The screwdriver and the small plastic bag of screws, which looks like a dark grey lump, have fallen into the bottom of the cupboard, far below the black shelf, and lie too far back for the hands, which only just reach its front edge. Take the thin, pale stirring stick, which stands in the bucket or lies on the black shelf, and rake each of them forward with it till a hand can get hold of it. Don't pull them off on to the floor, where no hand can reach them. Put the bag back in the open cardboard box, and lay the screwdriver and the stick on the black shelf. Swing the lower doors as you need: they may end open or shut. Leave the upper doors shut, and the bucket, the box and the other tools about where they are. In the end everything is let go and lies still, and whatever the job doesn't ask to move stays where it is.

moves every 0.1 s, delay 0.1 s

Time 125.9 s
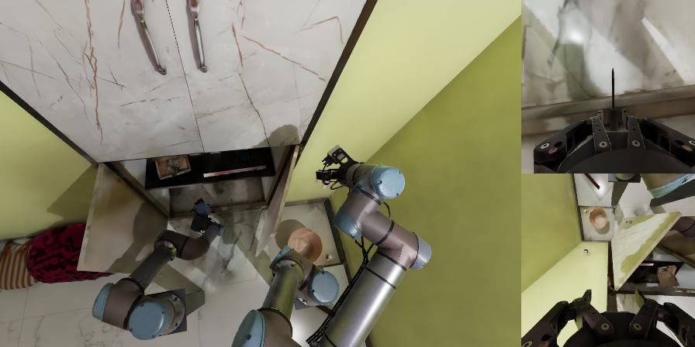C567 R581699338492587548401500483087 L439992373500598518400500498042

L500502499
hold
hold
hold
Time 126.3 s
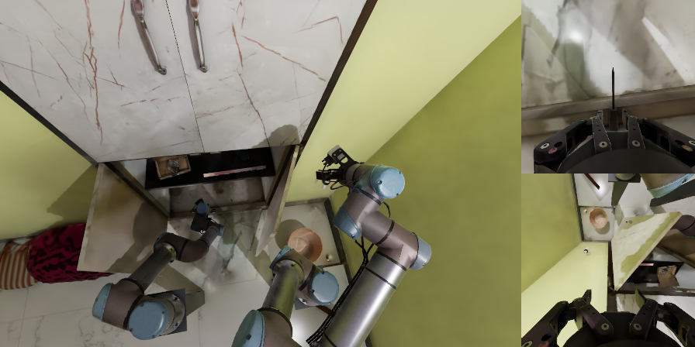C567 R581699338492587548401500483087 L439993373500598518400500498042

hold
hold
hold
hold
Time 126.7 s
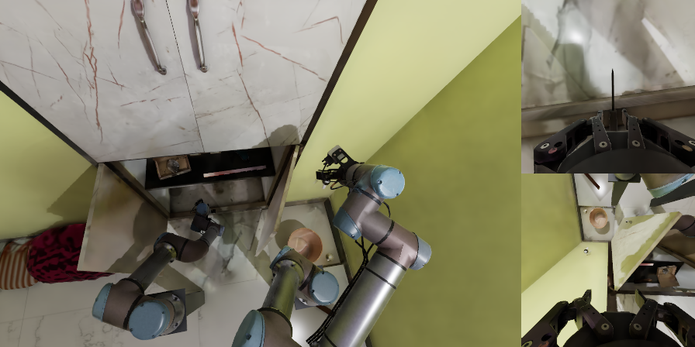C567 R581699338492587548401500483087 L439993373500598517400500498042

L500499502
L500499502
hold
hold
L499501499
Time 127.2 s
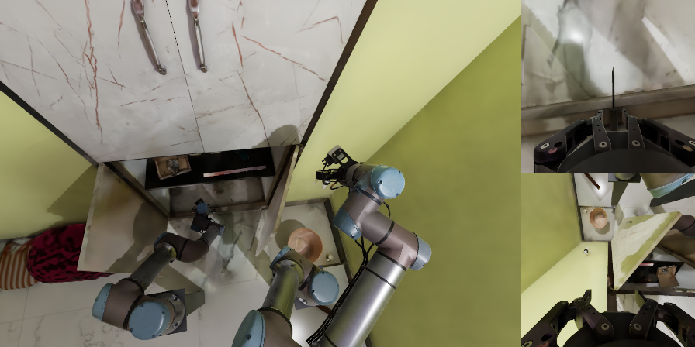C567 R581699338492587548401500483087 L439992374500598518400500498042

L499502497
L499502498
L499501498
hold
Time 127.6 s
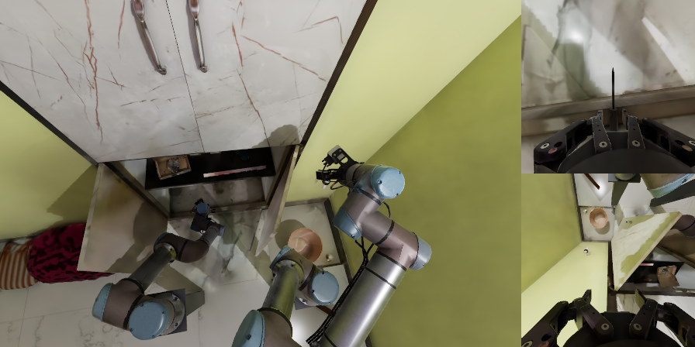C567 R581699338492587548401500483087 L439993373500598518400500497042

hold
hold
L501498503
L501498503
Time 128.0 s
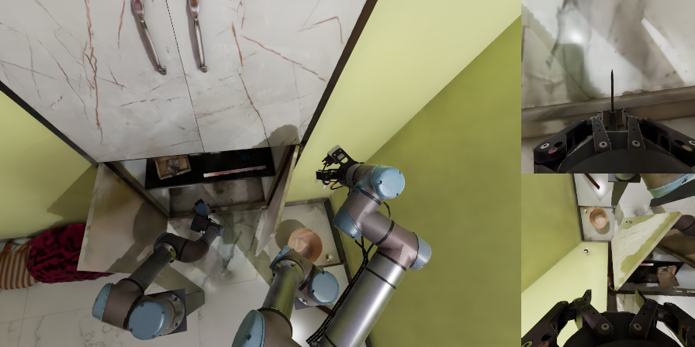C567 R581699338492587548401500483087 L438993373500598517400500498042

L501499502
L501499502
hold
hold
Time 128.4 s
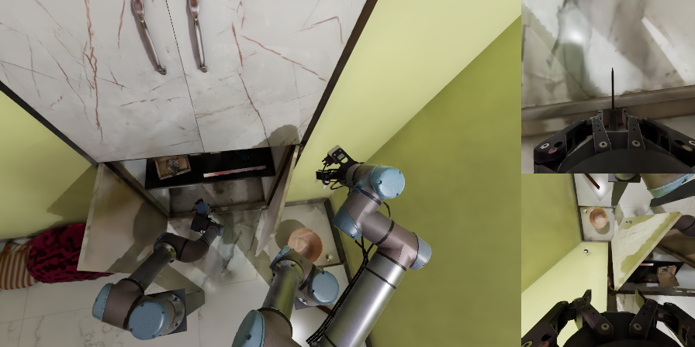C567 R581699338492587548401500483087 L439992373500598518400500498042

L500502498
L499502497
L499502497
L500501498
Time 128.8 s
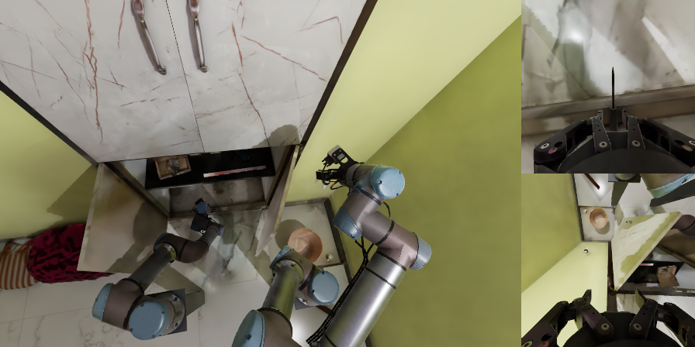C567 R581699338492587548401500483087 L439992374500598518400500498042

hold
hold
hold
L501498502
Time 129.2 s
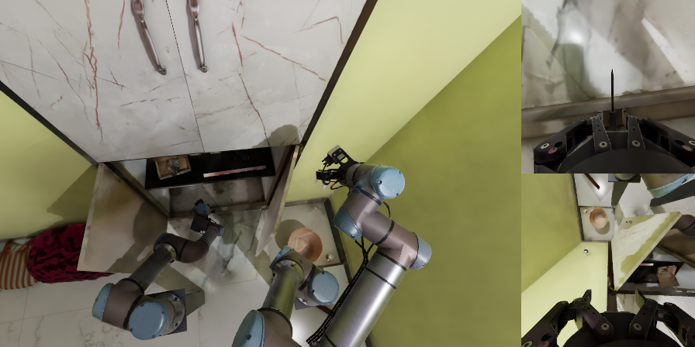C567 R581699338492587548401500483087 L438993372499598517400500498042

L501498503
L500499502
hold
hold
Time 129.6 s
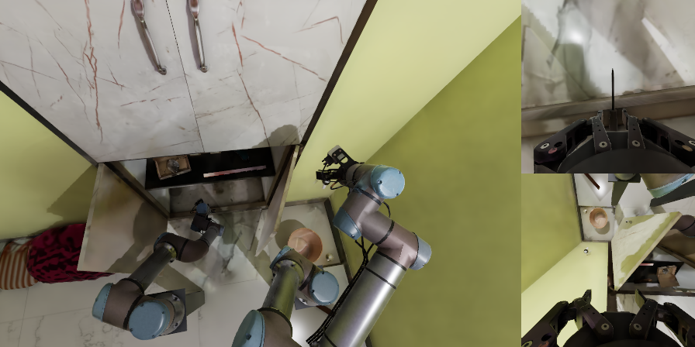C567 R581699338492587548401500483087 L439992374500598518400500498042

L499501498
L499502497
L499502497
hold
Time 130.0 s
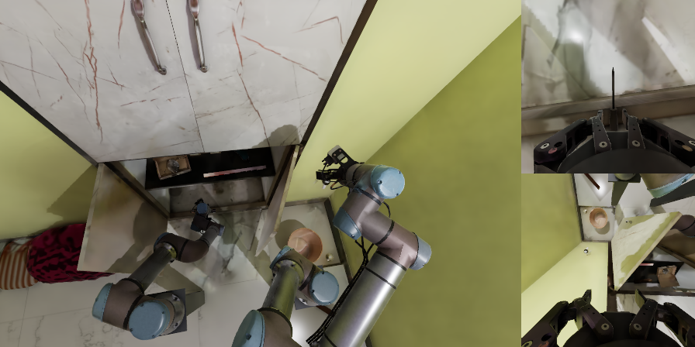C567 R581699338492587548401500483087 L439993373500598518400500498042

hold
hold
hold
L500499501500500500460
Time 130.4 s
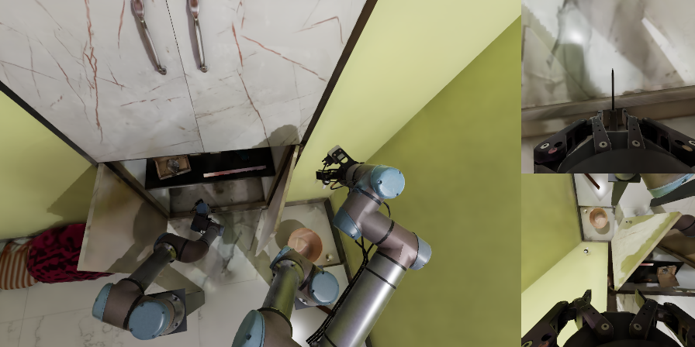C567 R581699338492587548401500483087 L439993373500598517400500498042

L500499501500500500460
L500499501500500500460
L500499502
L501498503500500500466
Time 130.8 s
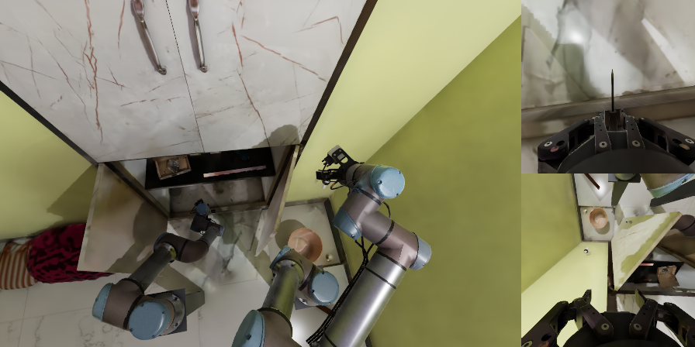C567 R581699338492587548401500483087 L439993373500598517400500498020

L500499502500500500481
L500500500500500500484
L500501500500500500484
L500501499500500500484
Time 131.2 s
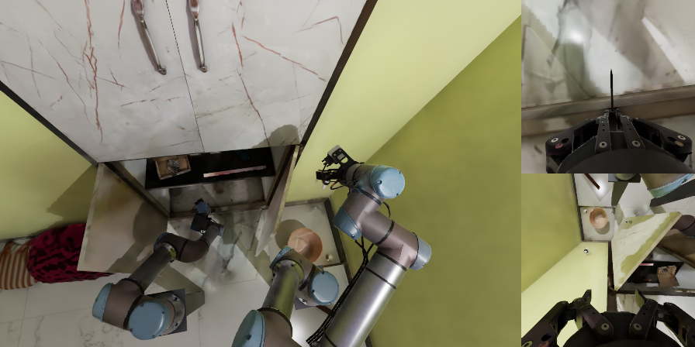C567 R581699338492587548401500483087 L439992374500598518400500498017

L500501498
L499501498
L500501498
hold
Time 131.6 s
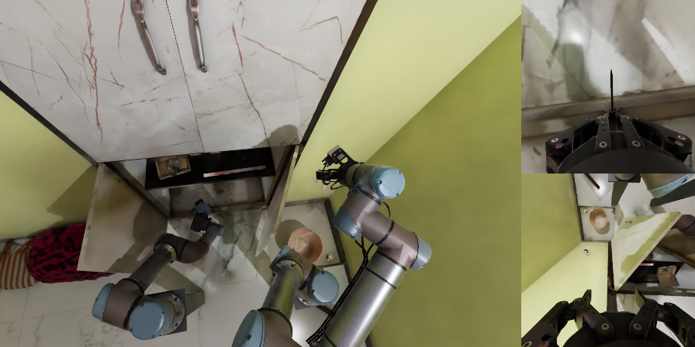C567 R581699338492587548401500483087 L439993373500598517400500498017

L501497502
L501496502
L500490502
L500486501
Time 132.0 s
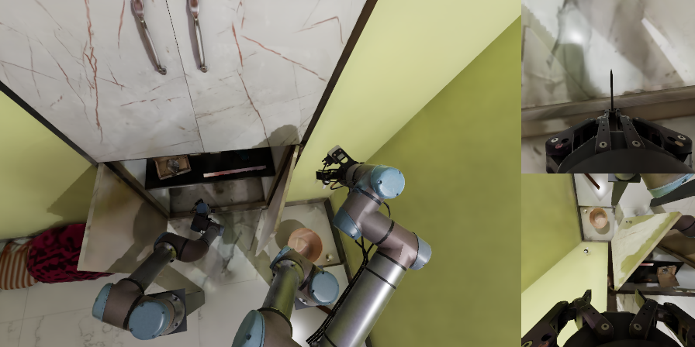C567 R581699338492587548401500483087 L439993373500598517400500498017

L500481501
L500478500
L500478500
L500478500
